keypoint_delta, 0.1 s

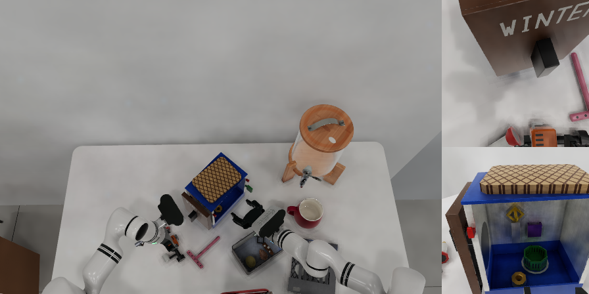R 60 1241 377, -55 59 59, 74 0 67, 59. L -171 1268 288, 17 98 11, 54 0 -84, 46. Camera 1328, -1 90 44, 100 1 0

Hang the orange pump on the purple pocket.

R500500500497500497503500503 L511522505502501496498501504
